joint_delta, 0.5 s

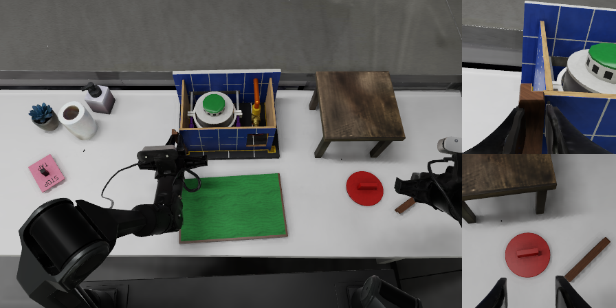R joints -32 46 -54 15 66 -23, 203 -359 283, 60 -10 -80, -17 -99 0, 29. L joints -47 107 -34 -51 -59 12, 373 134 133, 96 -1 -27, 1 -100 7, 15. Camera 3 5 849, 42 -1 -91, -2 -100 0

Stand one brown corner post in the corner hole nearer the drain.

R500500500500500500501 L498518500501492496485
